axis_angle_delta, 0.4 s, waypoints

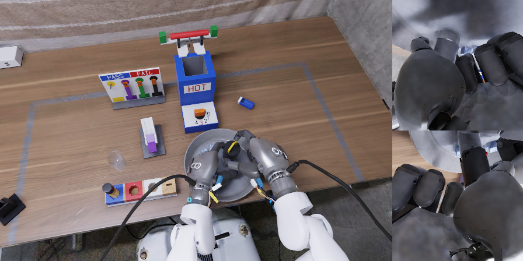R 418 -151 96, 46 56 -69, -78 63 -1, 61, tips -18 -132 239, -16 -201 238, 4 -143 136, 26 -145 127, 36 -153 115. L 417 -145 31, 18 -62 -76, 96 27 0, 57, tips -55 138 226, -54 205 227, -16 144 127, 5 147 123, 21 152 116. Camera 171 6 763, 45 -9 -89, -20 -98 0

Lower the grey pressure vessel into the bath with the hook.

right position: -0.5 -0.6 3.6; rotation: 0.10 -0.95 0.29 0.5; gripper: 6.2
left position: -0.6 2.8 2.1; rotation: 0.30 -0.88 0.37 0.3; gripper: 5.8; middle: 0.0 0.0 0.0; ring: 0.0 0.0 0.0
